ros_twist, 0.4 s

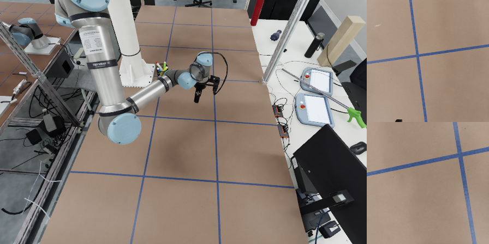R 469 -338 157, -4 13 -99, -18 -97 -13, 88. L 470 742 290, 10 4 -99, -16 -99 -5, 88. Camera 420 -1129 1010, -3 57 -82, 100 6 1

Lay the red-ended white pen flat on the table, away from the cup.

right_twist: {linear: {x: -0.160, y: 0.223, z: -0.015}, angular: {x: 0.12, y: 0.18, z: -0.14}}
right_gripper: {position: 0.088}
left_twist: {linear: {x: 0.000, y: 0.000, z: 0.000}, angular: {x: 0.00, y: 0.00, z: 0.00}}
left_gripper: {position: 0.088}
